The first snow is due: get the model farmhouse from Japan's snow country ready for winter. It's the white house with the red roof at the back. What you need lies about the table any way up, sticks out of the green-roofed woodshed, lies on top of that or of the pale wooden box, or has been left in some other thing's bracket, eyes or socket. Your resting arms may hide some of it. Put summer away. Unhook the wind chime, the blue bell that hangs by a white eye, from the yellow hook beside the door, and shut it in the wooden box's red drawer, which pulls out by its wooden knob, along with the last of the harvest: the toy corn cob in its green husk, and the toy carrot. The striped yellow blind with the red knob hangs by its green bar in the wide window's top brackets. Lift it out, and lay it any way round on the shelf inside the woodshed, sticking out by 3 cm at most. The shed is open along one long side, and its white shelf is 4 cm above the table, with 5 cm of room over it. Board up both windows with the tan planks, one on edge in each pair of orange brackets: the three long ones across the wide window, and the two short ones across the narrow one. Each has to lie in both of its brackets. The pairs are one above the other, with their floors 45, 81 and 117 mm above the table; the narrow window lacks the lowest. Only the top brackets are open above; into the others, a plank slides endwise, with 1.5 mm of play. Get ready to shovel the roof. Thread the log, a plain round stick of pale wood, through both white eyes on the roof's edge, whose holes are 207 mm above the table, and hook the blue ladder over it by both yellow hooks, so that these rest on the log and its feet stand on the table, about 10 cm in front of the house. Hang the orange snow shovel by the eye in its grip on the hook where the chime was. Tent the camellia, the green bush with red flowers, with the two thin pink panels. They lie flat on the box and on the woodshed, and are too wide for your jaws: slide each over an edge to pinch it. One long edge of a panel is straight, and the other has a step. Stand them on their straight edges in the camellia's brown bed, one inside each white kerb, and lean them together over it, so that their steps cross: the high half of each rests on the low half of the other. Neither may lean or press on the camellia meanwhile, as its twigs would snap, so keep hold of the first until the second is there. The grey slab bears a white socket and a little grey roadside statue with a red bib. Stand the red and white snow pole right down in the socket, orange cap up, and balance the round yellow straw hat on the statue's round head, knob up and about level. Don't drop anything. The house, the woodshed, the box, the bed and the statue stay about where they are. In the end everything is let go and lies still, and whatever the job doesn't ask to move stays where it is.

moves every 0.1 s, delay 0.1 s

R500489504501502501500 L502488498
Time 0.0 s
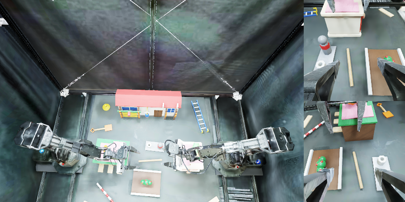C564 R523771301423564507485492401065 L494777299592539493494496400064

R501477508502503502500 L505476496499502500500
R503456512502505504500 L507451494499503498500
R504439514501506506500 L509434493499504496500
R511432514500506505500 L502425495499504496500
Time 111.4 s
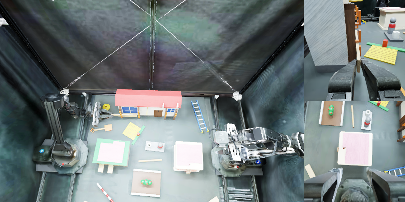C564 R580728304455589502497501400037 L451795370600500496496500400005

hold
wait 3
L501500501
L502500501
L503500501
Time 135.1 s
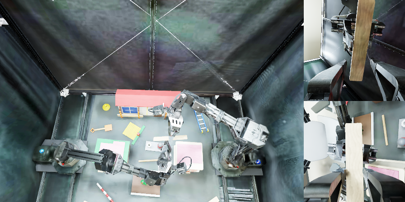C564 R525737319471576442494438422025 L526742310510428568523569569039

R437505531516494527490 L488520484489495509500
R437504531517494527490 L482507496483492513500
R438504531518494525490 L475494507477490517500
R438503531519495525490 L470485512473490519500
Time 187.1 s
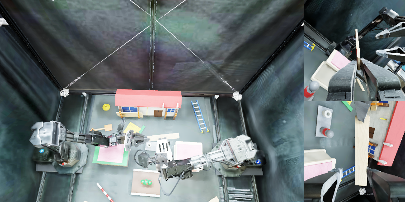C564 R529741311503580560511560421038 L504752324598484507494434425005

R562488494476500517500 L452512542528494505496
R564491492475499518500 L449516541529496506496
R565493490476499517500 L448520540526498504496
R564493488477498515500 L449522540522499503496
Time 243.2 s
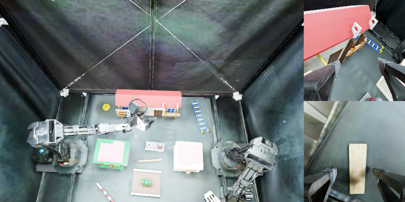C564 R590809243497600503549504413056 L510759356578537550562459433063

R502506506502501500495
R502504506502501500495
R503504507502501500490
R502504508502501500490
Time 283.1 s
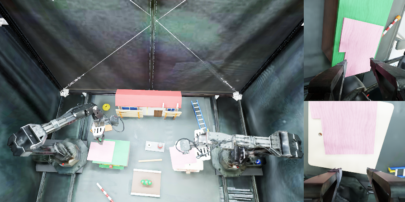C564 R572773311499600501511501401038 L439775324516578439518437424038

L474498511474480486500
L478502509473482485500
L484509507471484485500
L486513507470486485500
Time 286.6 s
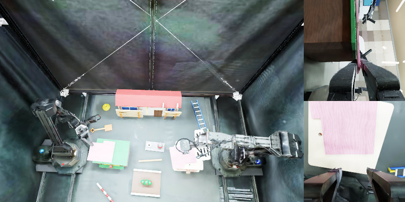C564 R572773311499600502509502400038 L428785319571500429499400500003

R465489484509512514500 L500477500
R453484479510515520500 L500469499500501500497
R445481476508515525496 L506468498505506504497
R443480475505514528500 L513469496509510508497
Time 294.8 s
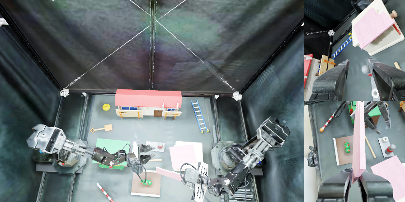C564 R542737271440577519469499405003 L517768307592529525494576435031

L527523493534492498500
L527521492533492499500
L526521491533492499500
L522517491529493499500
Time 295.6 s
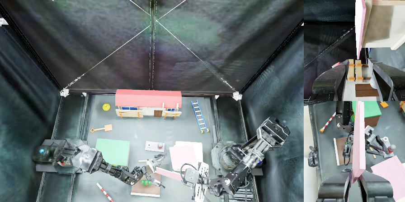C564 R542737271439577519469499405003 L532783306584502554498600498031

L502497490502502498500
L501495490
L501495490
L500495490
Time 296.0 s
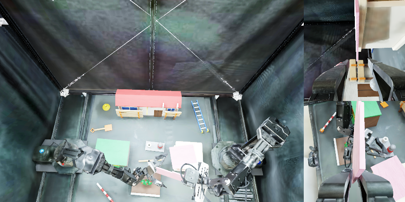C564 R542737271439577519469499405003 L532783306584501554499600500031

L500495490
L500496492
L500496496
L500496498
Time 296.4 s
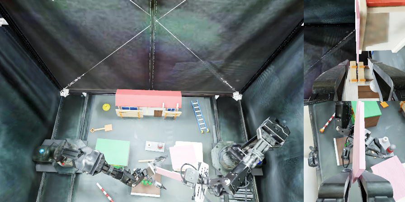C564 R542737271439577519469499405003 L532783304585500552500600500031

L499497500
L499497500
L499497500
L499498500
hold
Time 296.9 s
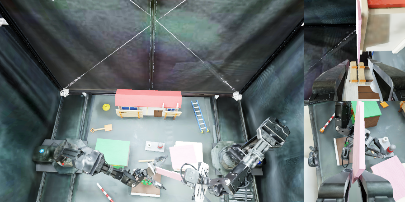C564 R542737271439577519469499405003 L532782304585500552500600500031

hold
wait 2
L508502505501499501500
L516503510
L521503513
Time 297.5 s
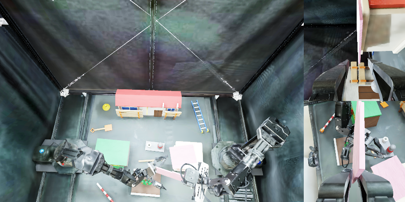C564 R542737271439577519469499405003 L534781304586500552501600500031

L521506517
L516507515
L513508512
L508508507
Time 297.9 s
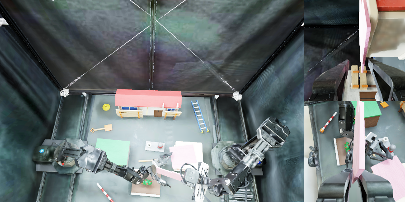C564 R542737271439577519469499405003 L539781308585500552501600500031

L505507505
L503507504501499502468
L503507504501499502468
L503507504500499502482
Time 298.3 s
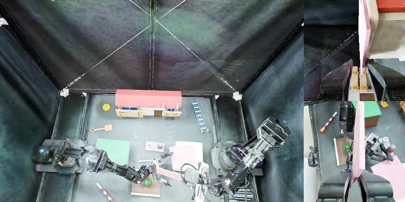C564 R542737271439577519469499405003 L540781308585500552500600500003

L503506504
L502505504
L501503503
L501501502
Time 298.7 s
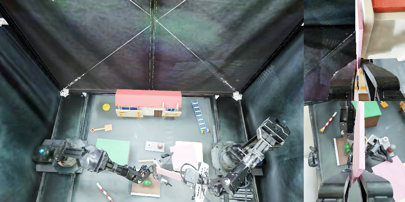C564 R542737271439577519469499405003 L540782309585501553499600500003

hold
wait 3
L500494500
L500488500
L500476500
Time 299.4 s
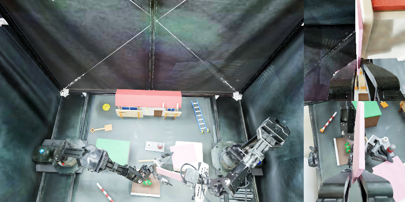C564 R542737271439577519469499405003 L540782309585501553498600500003

L499465500
L496463492494503496497
L493468486488505493497
L487478473479509492497
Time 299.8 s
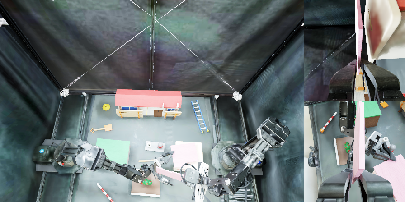C564 R542737271439577519469499405003 L540774308586503551500600495003

L482485462473512491497
L477489456469513492497
L474490456468513493497
L471493458468512495497
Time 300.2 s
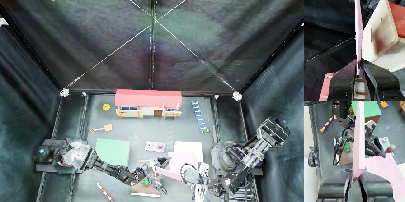C564 R542737271439577519469499405003 L534771295592510537506591459003

L468495459468511496497
L465501461467510498497
L464505461467510499497
L461510463467509501497
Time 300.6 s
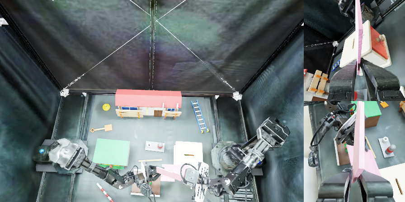C564 R542737271439577519469499405003 L523772283596518521503566425003

L460514465467509503497
R495510502503501501498 L457519467467508505497
R490520504506501502498 L454523469468507507497
R483539507511501502498 L452525471469505509497
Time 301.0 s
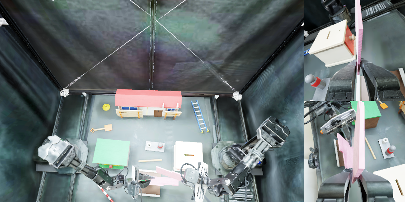C564 R540738271438575521468500405003 L510778272596528503495527404003

R479552509516500502498 L450526473469504510497
R476560512518498502498 L454524479473503510497
R475563514519496501498 L458522484478502510497
R475563515518493500498 L467516490485502508497
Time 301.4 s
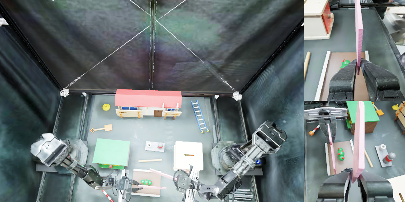C564 R532755273434568532470515406003 L495786265592537489493490401003

R475563516517492499498 L474512493490502506497
R476563516516490496498 L484507496496501503497
R476563517515490494498 L490505499
R480555516512491493498 L494504500
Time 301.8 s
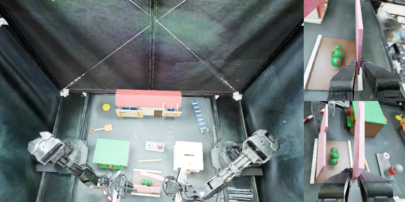C564 R522775276431563536481533407003 L490788263591540485493480402003

R485547515509492493498 L495503501
R491535511506494494498 L496503501
R495527511505495495498 L496503501
R500517508503498497498 L496502500
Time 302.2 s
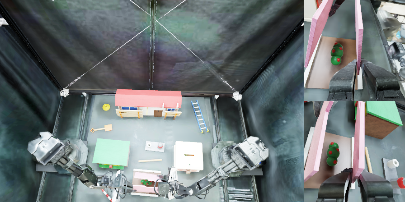C564 R516787278431564535492541409003 L490788263590540485493481402003

R503510508502500498498 L497501500
R504507508
R505506508
R505506508
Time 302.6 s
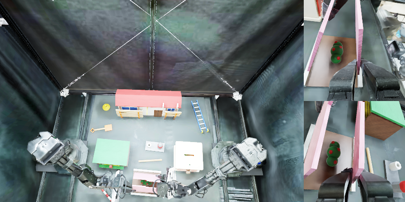C564 R516789279431564534494542409003 L489789263590540485492481402003

R504504506
R502502504
R501501502
hold
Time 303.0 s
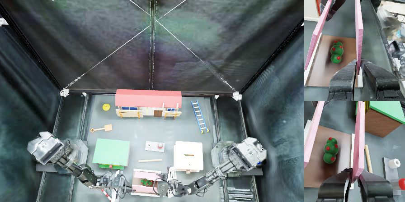C564 R516790280432564535493542410003 L489789263590540485492481402003

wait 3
R501506501501499499498 L499508501499501501497
R500513501501498499498 L499514501497501501497
R500518501501497499498 L499519502
R499519501501497499498 L500522505499500501497
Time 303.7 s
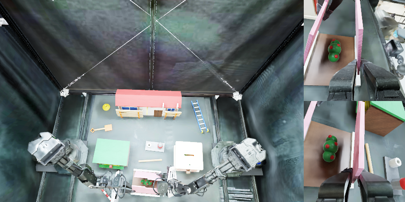C564 R517793281432565535494543410003 L488791262590540482491477403003

R500519501 L500523505
R500518501 L501522504
R500516501 L501520504
R501514500 L501518504
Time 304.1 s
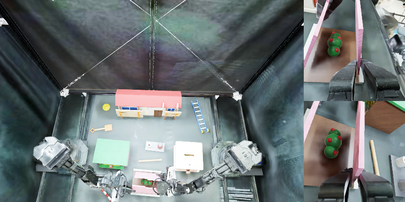C564 R516799281432565534496543410003 L488797262590540481490477403003

R500511500 L500515504
R500509500 L500513504
R500505500 L500510504
R501503500 L500507504
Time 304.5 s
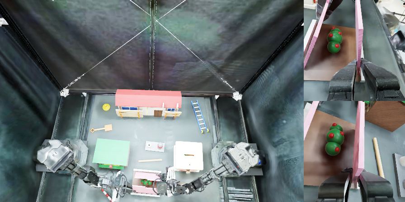C564 R516802281432565534496543410003 L488800262590540481490477403003

R501502500502500499498 L500506504498500501497
R501502500504500499498 L500506505496499501497
R500500499505500499498 L500506505496499501497
R498498496505499500498 L500506505496499501497
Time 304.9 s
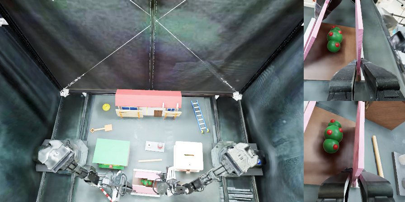C564 R517803282433564537496546412003 L488800262590539480490472404003

R498498496503499500498 L500506505495500502497
R498499496 L500506505495500502497
R497498496 L500505505495500501497
R497499496 L500505504496500501497
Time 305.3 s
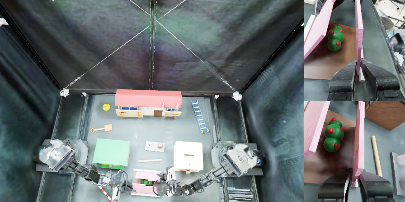C564 R517803282433564538496549413003 L488800263590538477490465407003

R498498496 L499506503496500502497
R498498497 L499506503496499502497
R498498497 L500506503
R499499498 L499506503
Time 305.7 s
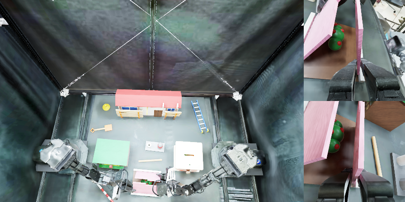C564 R517802281433564538496549413003 L489800263590537475491460409003

L499506503
L500505503
L500505503
L500504503
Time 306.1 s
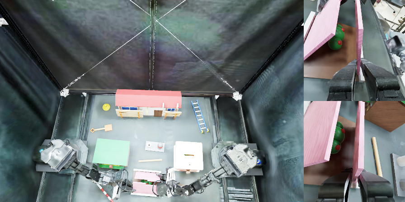C564 R517802281433563538496549413003 L489801263589537475491460409003

L500503502
L500502502
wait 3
R500500499502500500498 L500500501499500500497
R500501499 L499500501497500500497
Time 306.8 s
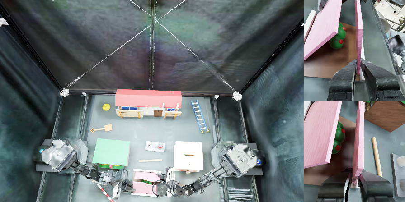C564 R516802281433563538497549413003 L489801264589537475491460409003

R501501499504500500498 L498501502496500501497
R501501499504500499498 L499500501496500501497
R501501498504500499498 L499500500496500500497
R501501499504501500498 L498500500496500500497
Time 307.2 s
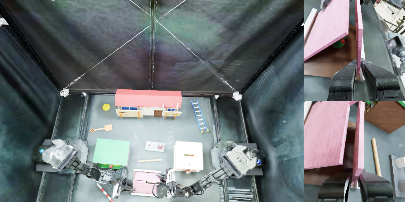C564 R516802280433562541497553415003 L488801264589537474492455411003

R501501499504501500498 L498500501496500500497
R501502500504500499498 L499500501496500501497
L499499500496500501497
L499499499496500500497
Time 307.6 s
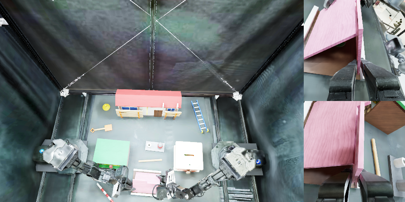C564 R517802280433560543498557418003 L488802265589536472493450413003

L499500499497500500497
hold
hold
hold
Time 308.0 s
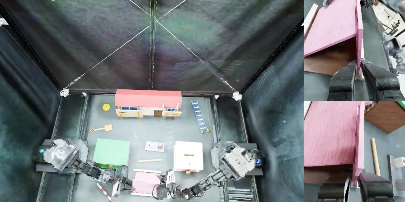C564 R517803280433560544498557418003 L488802265589536471493448415003

hold
R501500499
L500500499
R501499499500500500514 L500500499500500501514
R501500499500500500508 L500500499500500500507
hold
L501499499
